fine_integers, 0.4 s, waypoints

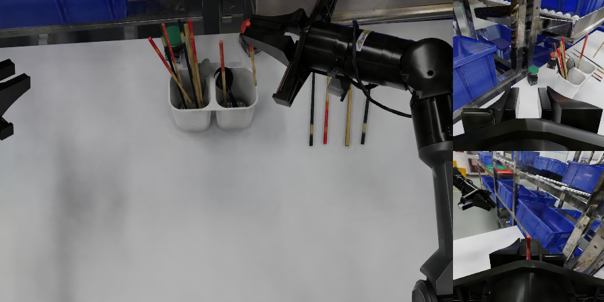R 482 -67 366, 41 85 -33, 91 -40 12, 5. L 466 276 262, 65 -63 -44, -66 -75 9, 21. Camera 108 -30 1019, 31 0 -95, 1 -100 0
48241,-6747,36560,-17814,-12771,-13682,470,46626,27594,26215,22096,-7653,13274,2098

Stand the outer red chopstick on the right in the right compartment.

48271,-5247,38890,-16997,-11496,-13847,0,46621,27613,26215,22095,-7651,13250,2144
